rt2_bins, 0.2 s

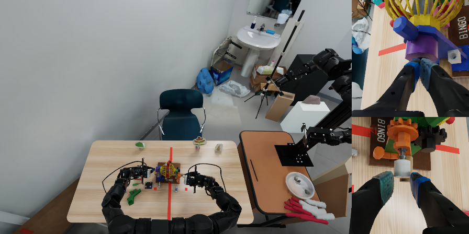R 335 -124 125, 42 67 -62, 86 -7 51, 16. L 385 89 131, 32 -81 -49, -82 2 -57, 0. Camera -68 -62 1273, 62 0 -78, -1 -100 -1

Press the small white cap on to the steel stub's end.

0 128 128 128 128 128 128 255 128 128 128 128 128 128 255
